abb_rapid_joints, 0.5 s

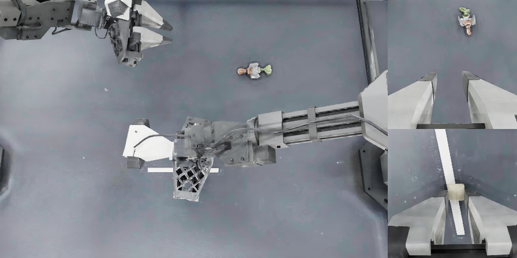R joints -2 28 5 -2 55 10, 8 -12 19, 1 5 -100, 99 -15 0, 15. L joints 46 17 27 -103 42 132, 261 36 105, 1 -90 -44, -100 -1 -1, 24. Camera -141 -7 810, 28 -2 -96, 0 -100 2
T_ROB_R: MoveAbsJ [-2.3,28.1,4.5,-2.2,54.7,9.6], vmax, fine, tool0;
T_ROB_R: g_MoveTo 14.7;
T_ROB_L: MoveAbsJ [46.2,17.5,27.4,-102.5,42.4,132.3], vmax, fine, tool0;
T_ROB_L: g_MoveTo 24.1;

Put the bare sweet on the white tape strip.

T_ROB_R: MoveAbsJ [-1.9,28.0,4.6,-2.6,54.5,9.9], vmax, fine, tool0;
T_ROB_R: g_MoveTo 11.3;
T_ROB_L: g_MoveTo 23.9;
